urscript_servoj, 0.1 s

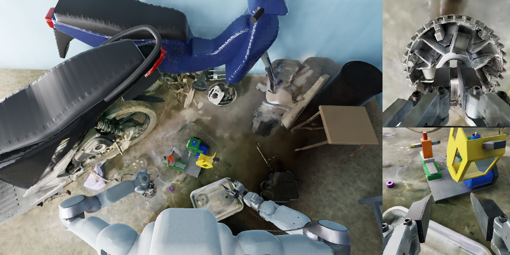R joints -40 15 -58 96 45 35 -4, 341 -215 227, 58 70 -41, 78 -62 3, 46. L joints 28 -35 53 -93 -119 29 -50, 309 272 69, 0 1 -100, 8 -100 -1, 9. Camera 58 -6 1557, 44 0 -90, 2 -100 1
servoj([-0.6990, 0.2663, -1.0073, 1.6683, 0.7906, 0.6120, -0.0768]) # right
rq_move(140) # right
servoj([0.4839, -0.6189, 0.9164, -1.6259, -2.0706, 0.5125, -0.8707]) # left
rq_move(233) # left

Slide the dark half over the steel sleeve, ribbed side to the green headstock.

servoj([-0.7106, 0.2799, -1.0083, 1.6445, 0.5808, 0.6485, 0.0265]) # right
rq_move(138) # right
servoj([0.4216, -0.5838, 0.9722, -1.7471, -2.0437, 0.5061, -0.8708]) # left
rq_move(200) # left
